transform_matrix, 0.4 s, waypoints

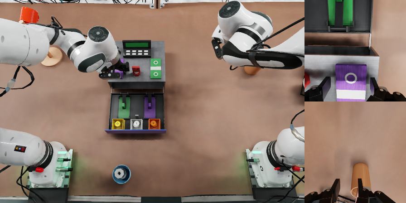R 435 -388 211, 4 -45 -89, 98 17 -4, 36. L 411 210 118, 10 -1 -99, -1 100 -1, 74. Camera -99 22 1033, 36 1 -93, 0 -100 -1
right matrix: -0.173 0.984 0.039 0.435 0.877 0.171 -0.448 -0.388 -0.448 -0.044 -0.893 0.211; gripper: 0.036
left matrix: -0.995 -0.006 0.100 0.411 -0.007 1.000 -0.009 0.210 -0.100 -0.009 -0.995 0.118; gripper: 0.074

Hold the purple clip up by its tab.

right matrix: -0.540 0.806 0.241 0.378 0.719 0.592 -0.366 -0.245 -0.437 -0.024 -0.899 0.179
left matrix: -0.995 -0.006 0.101 0.409 -0.007 1.000 -0.003 0.212 -0.101 -0.004 -0.995 0.120
